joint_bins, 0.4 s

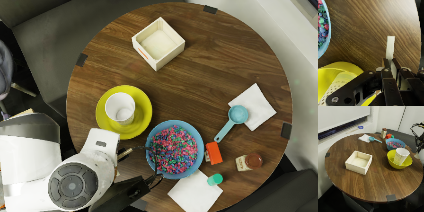R joints 2 -35 -23 -152 -1 120 -113, 354 -101 93, 7 19 -98, -99 -7 -9, 9. Camera 442 -228 827, 14 27 -95, 89 -46 0

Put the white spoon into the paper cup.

128 128 128 128 127 127 128 1
